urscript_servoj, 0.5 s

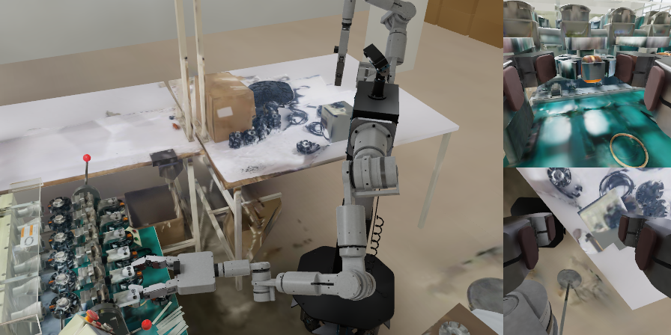R joints 92 41 115 89 -47 109 14, 185 -511 477, 2 -1 -100, -1 -100 1, 101. L joints -74 -44 103 -91 80 41 -130, 726 791 228, 92 39 1, 39 -92 -3, 69. Torso joints 265. Base. Head 20 36. Camera 62 1683 1394, 21 -80 -56, -97 -26 0
servoj([1.5973, 0.7126, 2.0036, 1.5539, -0.8146, 1.9098, 0.2516]) # right
rq_move(0) # right
servoj([-1.2851, -0.7630, 1.8040, -1.5939, 1.3989, 0.7218, -2.2703]) # left
rq_move(83) # left
set_torso([0.265])
set_base([0.000, 0.000, 0.0000])
set_head([0.3497, 0.6200])

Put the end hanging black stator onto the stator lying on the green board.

servoj([-1.3013, -0.7746, 1.8230, -1.5531, 1.4445, 0.7224, -2.3159]) # left
rq_move(129) # left
set_base([0.000, 0.000, 0.0032])
set_head([0.3481, 0.6203])
